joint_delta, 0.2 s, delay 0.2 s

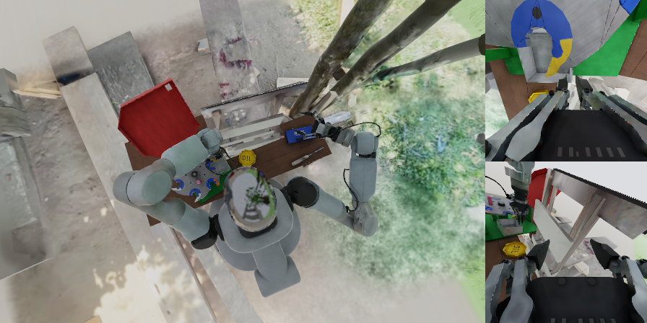R joints -119 50 115 125 56 -7 -69, 290 -335 717, 72 66 -22, 69 -61 40, 75. L joints 90 81 -64 -120 67 -37 -20, 324 51 503, 0 -5 -100, 98 18 -1, 15. Camera 51 23 1626, 17 -7 -98, -37 -93 0

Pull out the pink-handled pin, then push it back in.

R506468463530471609501491 L422481500508495477430501
